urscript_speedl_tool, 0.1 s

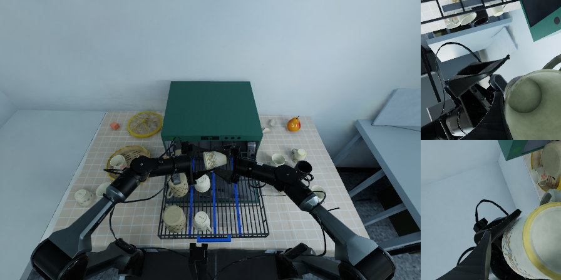R 32 559 356, -88 22 41, 7 94 -34, 90. L -1 558 354, 88 32 34, -23 -34 91, 64. Camera 897, 1 78 62, 100 -2 0

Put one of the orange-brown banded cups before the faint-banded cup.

speedl(in_tool([0.000, 0.000, 0.000, -0.03, -0.02, -0.02]), a=5) # right
rq_move(25) # right
speedl(in_tool([0.000, 0.000, 0.000, 0.00, 0.00, 0.00]), a=5) # left
rq_move(120) # left
